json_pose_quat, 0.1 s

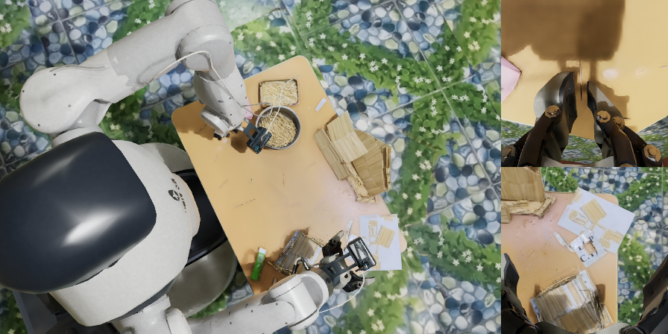R 453 -254 169, 79 10 -60, 13 -99 0, 126. L 285 189 11, 0 1 -100, -85 -53 0, 9. Camera 227 -128 1431, 5 14 -99, 92 -38 0
{"right": {"position": [0.453, -0.254, 0.169], "rotation": [0.028, -0.892, -0.057, -0.447], "gripper": 0.126}, "left": {"position": [0.285, 0.189, 0.011], "rotation": [0.001, -0.876, 0.483, 0.003], "gripper": 0.009}}

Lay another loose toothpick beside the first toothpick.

{"left": {"rotation": [0.002, -0.876, 0.482, 0.002], "gripper": 0.000}}
